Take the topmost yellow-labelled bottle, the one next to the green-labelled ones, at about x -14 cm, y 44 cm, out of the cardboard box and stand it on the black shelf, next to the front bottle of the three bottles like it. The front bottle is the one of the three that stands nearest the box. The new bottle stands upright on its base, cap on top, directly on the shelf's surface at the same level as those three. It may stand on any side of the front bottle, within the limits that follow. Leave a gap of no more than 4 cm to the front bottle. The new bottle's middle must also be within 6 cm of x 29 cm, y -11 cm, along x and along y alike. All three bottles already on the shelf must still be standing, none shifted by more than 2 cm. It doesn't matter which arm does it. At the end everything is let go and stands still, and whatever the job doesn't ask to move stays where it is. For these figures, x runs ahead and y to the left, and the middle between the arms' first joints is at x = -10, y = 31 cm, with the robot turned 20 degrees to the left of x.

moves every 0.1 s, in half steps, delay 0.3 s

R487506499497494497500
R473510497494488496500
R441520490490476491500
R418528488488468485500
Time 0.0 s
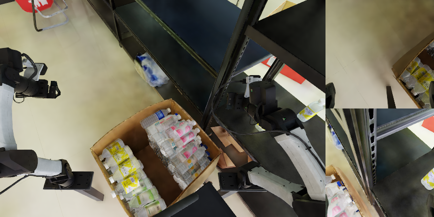C557 R580657363501555583600497501098 L382657365499589545600501499098

R392536481486458480493
R383538478484454474493
R375540470485452472493
R371532470489450472500
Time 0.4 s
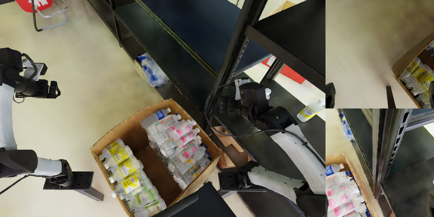C557 R566662361489562577598492520095 L382657365499589545600501499098

R371526464494450472495
R369528460494452472500
R369534454496452472495
R368536452496452472500
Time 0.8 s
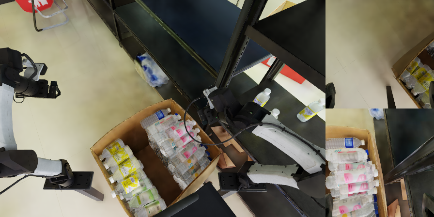C557 R543673355479574563584481550087 L382657365499589545600501499098

R369538447496452474494
R367542444496452474495
R367548437495450476494
R367552431493450477500
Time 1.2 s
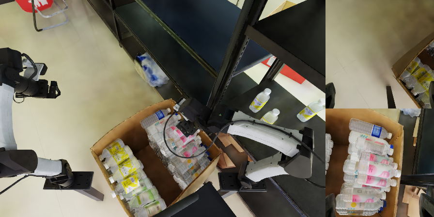C557 R521683346476582551562472573081 L382657365499589545600501499098

R367558426494448479495
R368560422495448481500
R371566421495446481495
R372570418493444481500
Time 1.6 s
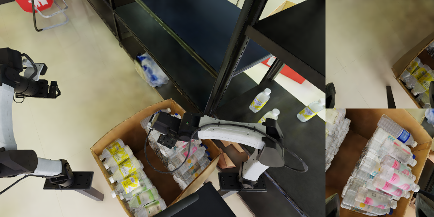C557 R499695335477588541536468588074 L382657365499589545600501499098

R380574415494442483500
R383576412494440483500
R388580408494438485500
R391584405496436489500
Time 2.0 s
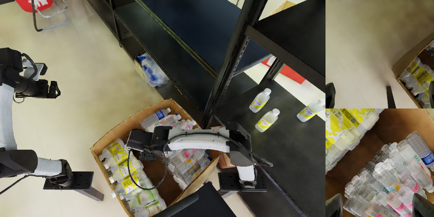C557 R478708322477592531506469595070 L382657365499589545600501499098

R407584407496438491500
R417582412496442491500
R433568425495452493500
R445560435494462496500
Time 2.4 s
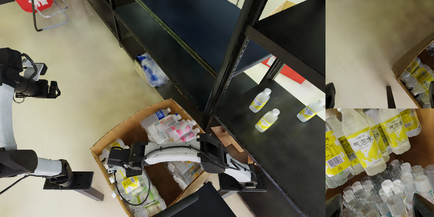C557 R461723308476595522474472592070 L382657365499589545600501499098

R462544450494474500500
R471532462494482500500
R479516474496488501500
R485506482497492503500
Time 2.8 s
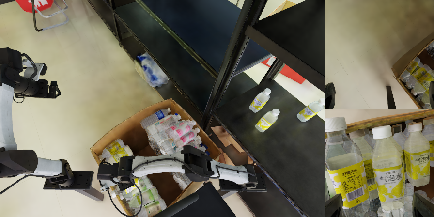C557 R453734299476596516457475586070 L382657365499589545600501499098

R492504486498494501500
R493502488
R491502488
R491502488
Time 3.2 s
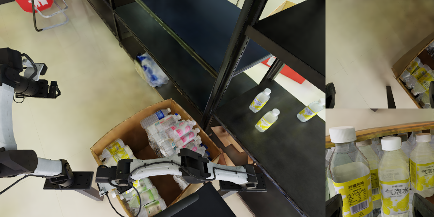C557 R451737296476596513452476585070 L382657365499589545600501499098

R496504489
R499506492
R500504496
hold
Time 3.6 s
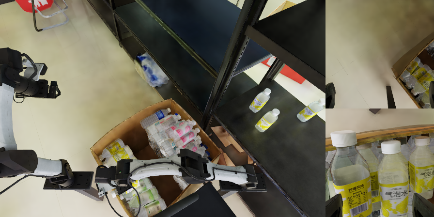C557 R450736295475596513451476584070 L382657365499589545600501499098

hold
hold
R503510492495500498500
R507522485490498495500
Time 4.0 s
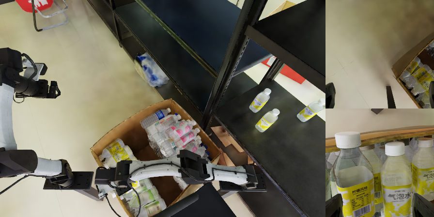C557 R450737294475596512451477584070 L382657365499589545600501499098

R512540481486498492500
R516554479486498490500
R520560484489500487500
R521564488492500486500
R521560494495502487500
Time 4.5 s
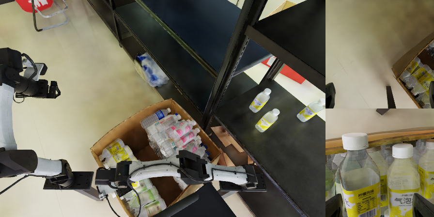C557 R451741292478597507449482584070 L382657365499589545600501499098

R518550497496502491500
R513534499498502494500
R513530499500502494500
R515536501500502494500
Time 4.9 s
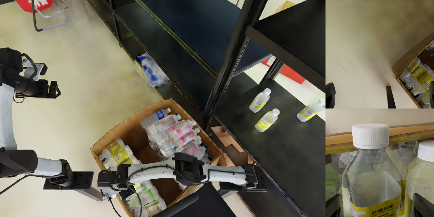C557 R454751291485599504447488584070 L382657365499589545600501499098

R515538501499502492500
R513528501500502494500
R511524500
R507516502
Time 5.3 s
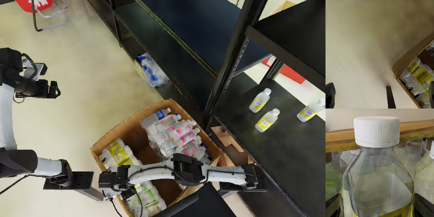C557 R455754291487599504447490584070 L382657365499589545600501499098

R508514503
R508516505503502497500
R511516507503502497500
R512516510505502496470
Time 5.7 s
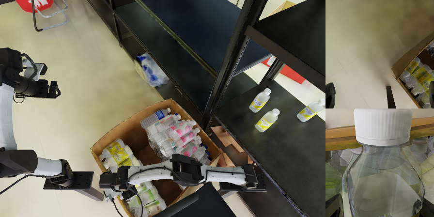C557 R456756291488599504447490584070 L382657365499589545600501499098

R511516513507502495470
R515516507504502494482
R514516510506502493485
R514516510504502494486
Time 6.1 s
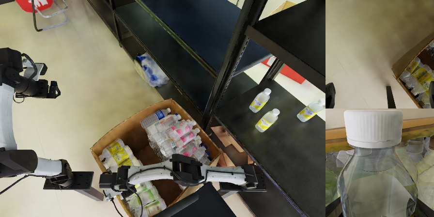C557 R455756292487599506447488584055 L382657365499589545600501499098

R512516508505502496486
R515496507505502496490
R524478506504502494490
R536442505503502497490
R548406503501502502490
R553378503497500510490
R537350503494500524490
R504358505496500529490
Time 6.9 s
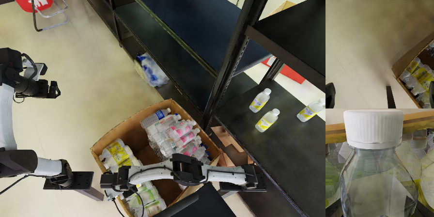C557 R462756292494600506447492584054 L382657365499589545600501499098

R503366507495500527490
R515388511496500523490
R521418511498500516490
R504430509499502515490
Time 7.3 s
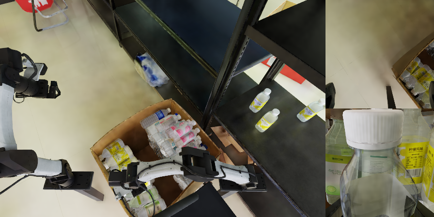C557 R468742291488599504447490584054 L382657365499589545600501499098

R489438511500502517490
R487442511501502515490
R487442511501502515490
R487440511502502516490
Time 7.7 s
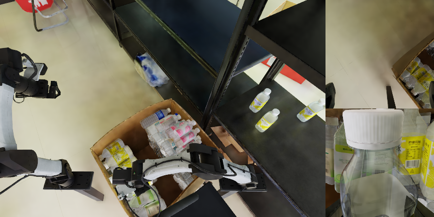C557 R472739291488599502446492584054 L382657365499589545600501499098

R487444511501502515490
R487452511501502513490
R491470510501502508490
R496488506
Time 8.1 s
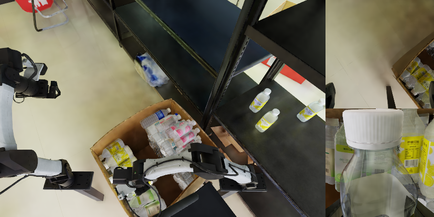C557 R472736291485599502446490584054 L382657365499589545600501499098

hold
hold
hold
R508494505502504499490
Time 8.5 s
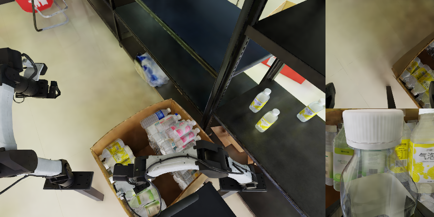C557 R470732292481598502448488584054 L382657365499589545600501499098

R515486511506508500490
R532464528513516499490
R544442543520524501490
R564424561527536505490
R579416577532546505490
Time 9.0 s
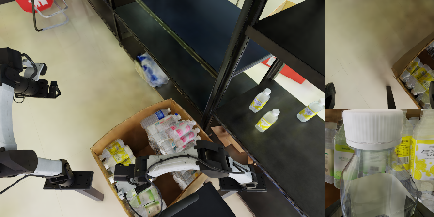C557 R473731293483598504448487585054 L382657365499589545600501499098

R594418590537554507490
R601424596541560508490
R607434601542562510490
R609440600543564511490
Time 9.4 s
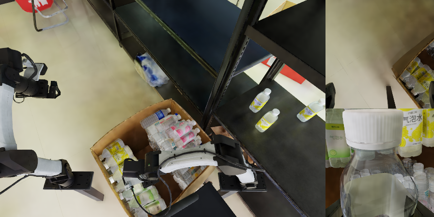C557 R485717301481596519464475590054 L382657365499589545600501499098

R613448600544564513490
R615452600546566515490
R616460597547566516490
R615464595549566518490
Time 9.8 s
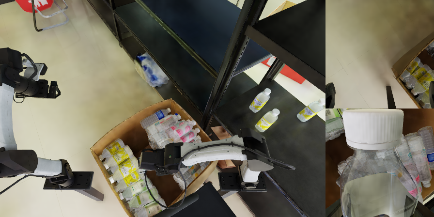C557 R502707314484590540492459591054 L382657365499589545600501499098

R617468594549566518490
R617470593551564517490
R617472588554564518490
R617474584554562518490
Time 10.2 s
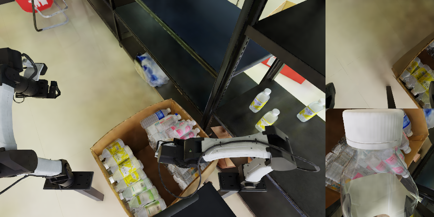C557 R521702327491580559523444580054 L382657365499589545600501499098

R616474580557562519490
R616472576558562518490
R616474569560560518490
R617474565560560516490
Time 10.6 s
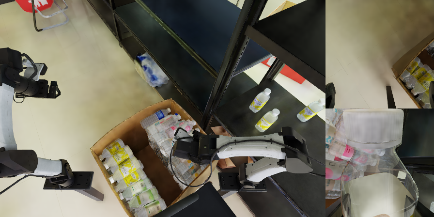C557 R540700338505568573551435557054 L382657365499589545600501499098

R616472558561558513490
R617472554561558513490
R618472545562558511490
R617472539560558507490
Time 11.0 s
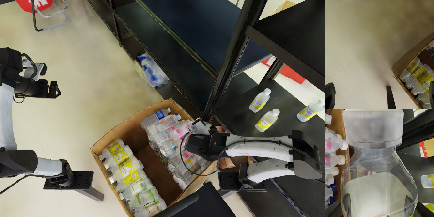C557 R559699347523553582571434523054 L382657365499589545600501499098

R614474529560556505490
R611474522557556504490
R610474514556556502490
R607476511556556502490
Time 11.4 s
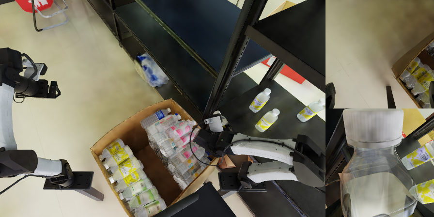C557 R577700353543539581580442485054 L382657365499589545600501499098

R602480504556556502490
R602482498551556500490
R598488493551554500490
R596494487549554499490
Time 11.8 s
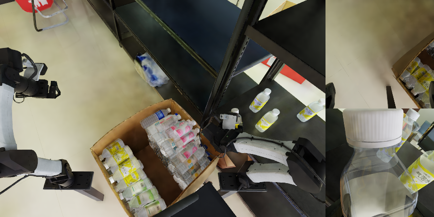C557 R594700355563527572576460449054 L382657365499589545600501499098

R591502480538552494490
R583508477533550492490
R567510479526540490490
R553510478519534488490
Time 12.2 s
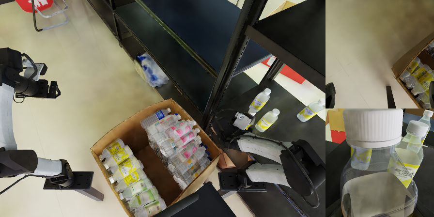C557 R608701355579519558561487422054 L382657365499589545600501499098

R541510478507524485490
R531510480502520484490
R522508479493516481490
R519510478488514481490
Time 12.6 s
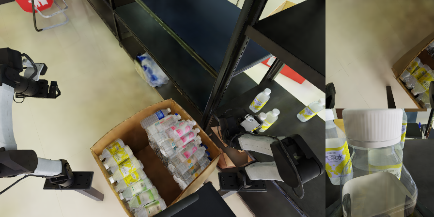C557 R616704355587515548548506412054 L382657365499589545600501499098

R514510482494512483490
R514516482491512482490
R512518481489512483490
R512516481487512483490
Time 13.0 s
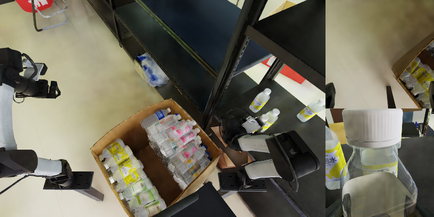C557 R618706355587514547546507411054 L382657365499589545600501499098

R510516481488510485490
R510516486489508487490
R508516486489506489490
R508516486488506490490
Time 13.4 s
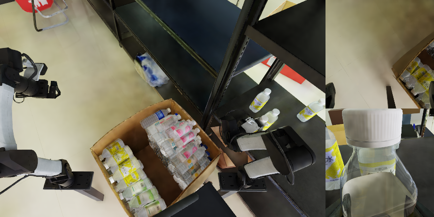C557 R618707354589512544544506410054 L382657365499589545600501499098

R508516486488506490490
R508516486488506490490
R508516486488506490490
R505516490488504492490
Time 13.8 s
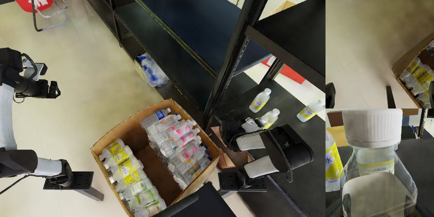C557 R618707354589511544544506410054 L382657364499589545600501499098

R503514492490500495490
R501512497494498500490
R501514497492496501490
R499514498492496501490
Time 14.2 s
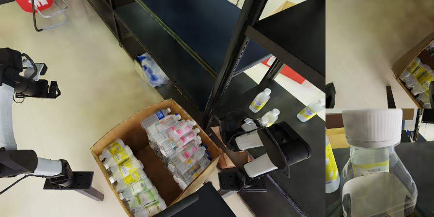C557 R619707353591507540540502409054 L382657364499589545600501499098

R499514498492498501490
R499512498492498501539
R500512500497496503539
R499506503502496506523
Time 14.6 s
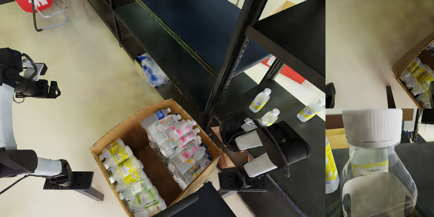C557 R619707353591507540540501408054 L382657364499589545600501499098

hold
R499496503
R499492503
R497482503
